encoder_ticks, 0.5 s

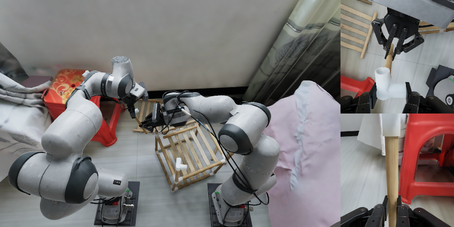R joints 23 16 22 -128 107 141 -140, 378 202 358, -2 90 -44, 100 0 -5, 16. L joints -7 -24 -5 -135 -4 103 60, 372 236 494, -13 -1 -99, -94 -31 13, 48. Camera -170 26 1345, 54 0 -84, 2 -100 2
2314,2228,2293,588,3261,3648,457,16,1966,1770,1991,508,2005,3224,2735,48

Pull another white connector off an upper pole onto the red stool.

2315,2228,2293,587,3261,3650,457,0,1970,1762,1998,549,2010,3174,2742,8
